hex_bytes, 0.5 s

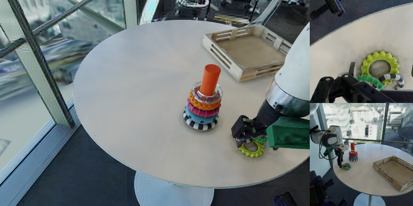R 265 469 295, -2 100 1, -100 -2 7, 88. Camera 500, 0 72 69, 100 0 0

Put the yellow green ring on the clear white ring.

7D97FE892800800800000
